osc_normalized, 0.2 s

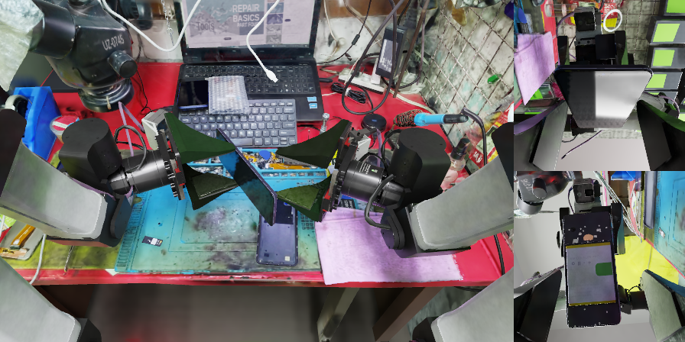R 269 -46 160, 46 88 -6, -10 -1 -99, 86. L 272 45 176, 38 -92 0, 2 1 100, 75. Camera -80 2 558, 67 -1 -75, -1 -100 0

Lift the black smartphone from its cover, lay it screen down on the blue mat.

[0.002, 0.000, -0.001, 0.000, 0.000, 0.000, -1.00, -0.007, 0.000, 0.005, -0.003, -0.005, -0.011, -0.28]
